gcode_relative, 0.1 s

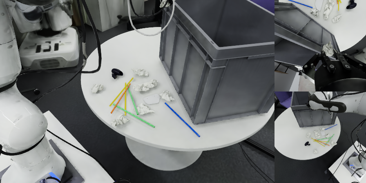R 738 69 463, 46 -2 -89, -2 100 -3, 34. Camera 1 -480 773, 52 52 -68, 70 -71 -1

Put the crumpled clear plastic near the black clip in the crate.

G91 G1 X19.4 Y-16.7 Z10.4 A0.3 B-1.3 C-0.5 S0.1
